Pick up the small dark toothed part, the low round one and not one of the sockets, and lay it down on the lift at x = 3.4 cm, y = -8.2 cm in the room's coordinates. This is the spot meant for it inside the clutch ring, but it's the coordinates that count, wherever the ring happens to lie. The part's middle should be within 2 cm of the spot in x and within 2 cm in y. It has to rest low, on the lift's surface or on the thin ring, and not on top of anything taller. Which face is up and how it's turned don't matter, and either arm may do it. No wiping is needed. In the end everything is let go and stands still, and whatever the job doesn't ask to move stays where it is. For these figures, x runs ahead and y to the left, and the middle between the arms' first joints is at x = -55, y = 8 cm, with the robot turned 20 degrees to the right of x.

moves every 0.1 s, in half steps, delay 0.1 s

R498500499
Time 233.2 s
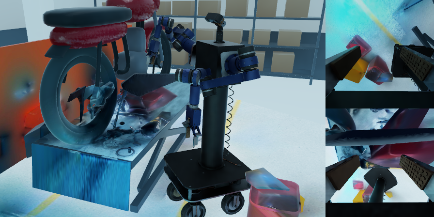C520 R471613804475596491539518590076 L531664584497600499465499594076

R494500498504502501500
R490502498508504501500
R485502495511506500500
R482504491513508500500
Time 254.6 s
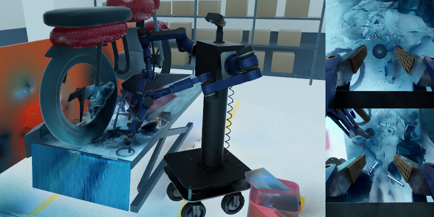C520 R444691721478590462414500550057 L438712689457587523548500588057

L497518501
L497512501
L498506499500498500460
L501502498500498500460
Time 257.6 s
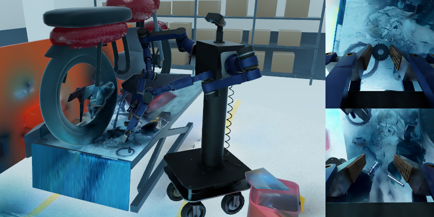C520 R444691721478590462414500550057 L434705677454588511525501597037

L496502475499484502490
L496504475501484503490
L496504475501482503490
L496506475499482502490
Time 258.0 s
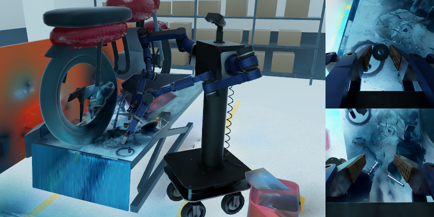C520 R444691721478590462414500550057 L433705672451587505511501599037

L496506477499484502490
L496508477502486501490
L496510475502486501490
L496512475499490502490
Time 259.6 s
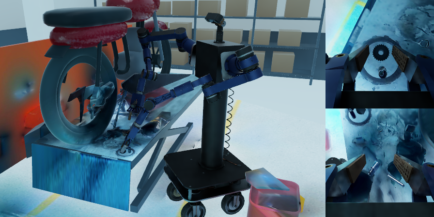C520 R444691721478590462414500550057 L432714660450586498496501600049

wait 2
L500488500501502498500
L500478500501504496500
L499470502501502496505
L500470500499502497505
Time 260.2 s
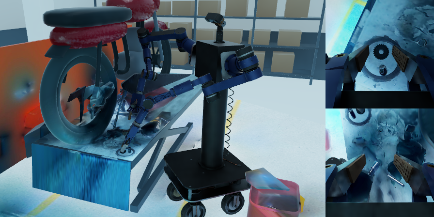C520 R444691721478590462414500550057 L433712660452587499498500600049

L500472500499502497510
L504472501501502496508
L504470501501504496511
L504472501499502497507
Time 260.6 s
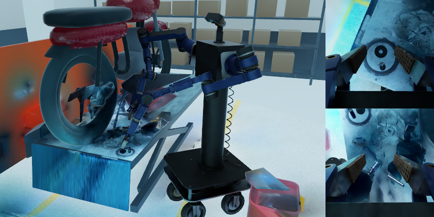C520 R444691721478590462414500550057 L434706660454589500500500600059

L504472501499502497510
L506472502501504496507
L502484501501502498505
L498494499
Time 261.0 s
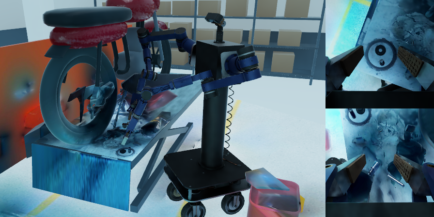C520 R444691721478590462414500550057 L435700660456590501502500600068

hold
hold
hold
hold
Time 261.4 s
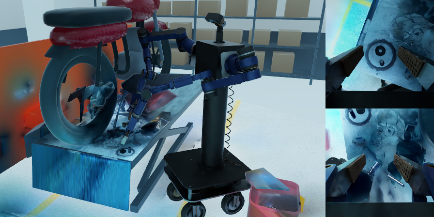C520 R444691721478590462414500550057 L434700660456590501502500600069

hold
hold
hold
hold
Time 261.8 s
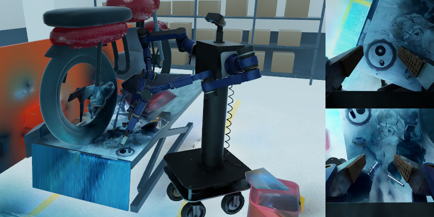C520 R444691721478590462414500550057 L434700660456590501502500600069

hold
hold
hold
hold
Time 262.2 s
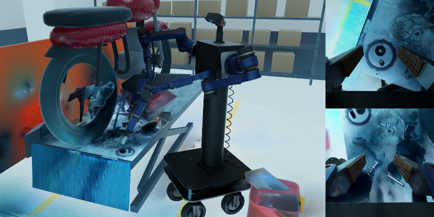C520 R444691721478590462414500550057 L434700660456590501502500600069

done
